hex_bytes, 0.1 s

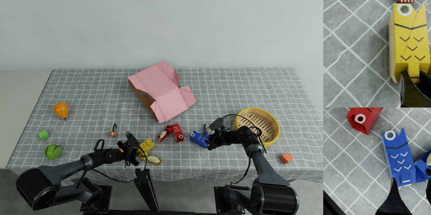R 211 840 391, -38 85 38, 77 6 64, 35. L -145 893 349, 42 83 36, 66 -1 -75, 12. Camera 939, -2 82 57, 100 2 0

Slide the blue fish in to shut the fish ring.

7DC81F7F381580C798A6A800800800800800800FFF
